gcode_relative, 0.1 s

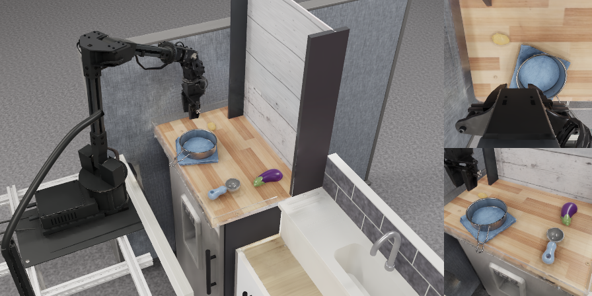R 260 139 98, 0 0 -100, 2 -100 0, 32. Camera -105 -869 858, 32 70 -64, 91 -41 0

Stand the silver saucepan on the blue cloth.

M2
